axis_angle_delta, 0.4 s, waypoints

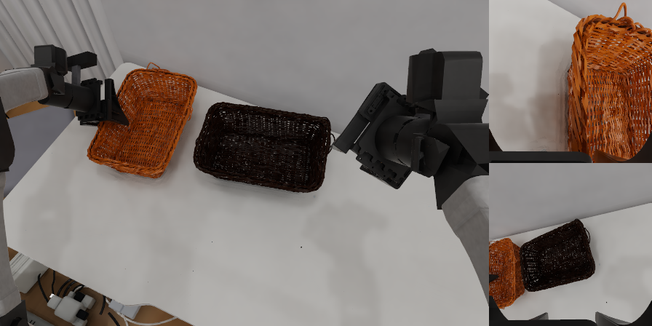R 431 -77 328, 58 32 -75, -5 -90 -42, 56. L 500 473 50, 57 -30 -77, 13 -89 44, 57. Camera 91 -44 802, 48 20 -85, 38 -93 0

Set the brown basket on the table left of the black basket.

right position: 0.0 0.0 0.0; gripper: 5.6
left position: -4.0 2.8 8.6; rotation: 0.34 -0.94 0.02 2.9; gripper: 5.7
